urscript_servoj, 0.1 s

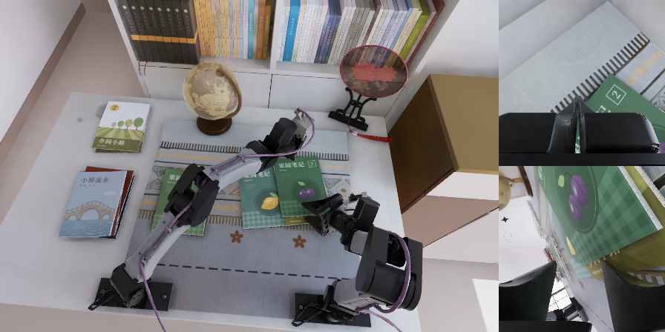R joints -16 88 18 23 -44 54, 284 -217 41, 66 53 -52, -41 -32 -85, 59. L joints -42 149 124 -5 0 -1, 514 -179 70, 65 -59 -48, -66 -75 2, 0. Camera -100 -35 966, 50 2 -87, 7 -100 2
servoj([-0.2850, 1.5422, 0.3119, 0.4095, -0.7706, 0.9361]) # right
rq_move(81) # right
servoj([-0.7266, 2.5931, 2.1670, -0.0799, 0.0062, -0.0102]) # left
rq_move(255) # left

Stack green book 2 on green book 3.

servoj([-0.2527, 1.5710, 0.3609, 0.3852, -0.7394, 0.9549]) # right
rq_move(80) # right
